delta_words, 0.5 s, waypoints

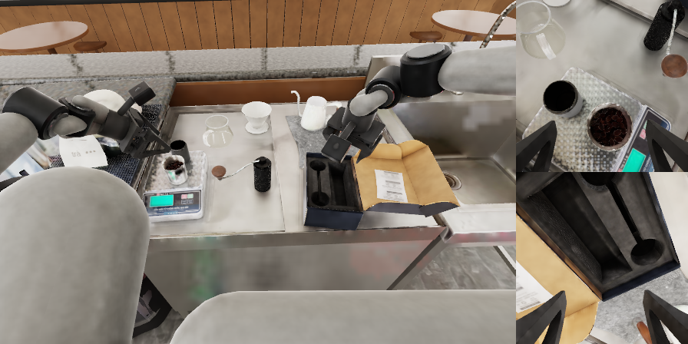R 200 400 452, 2 99 13, -79 -6 62, 64. L -244 386 487, 57 71 40, 58 0 -82, 73. Base. Camera 550, -1 72 70, 100 2 0

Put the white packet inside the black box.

R right 60 up 4 near 17 tipaway 3 ccw 16 tipright 1 open 17 L right 0 tipaway 0 open 1 B500500500
